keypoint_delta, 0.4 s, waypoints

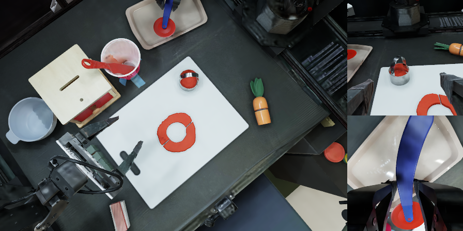R -12 616 387, 1 100 -1, 96 -1 -28, 23. L -95 492 31, 70 15 69, 70 5 -72, 62. Camera 693, 0 99 13, 100 0 0

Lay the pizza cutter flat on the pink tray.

R492530516525500499477500503 L500500500500499500500499500
